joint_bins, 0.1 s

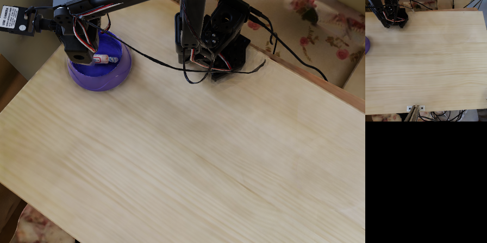R joints 54 -4 28 63 -93, 102 -150 34, 0 -3 -100, 86 51 -2, 29. Camera 252 123 593, -23 -16 -96, -56 83 0

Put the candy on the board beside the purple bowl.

128 130 130 124 128 58
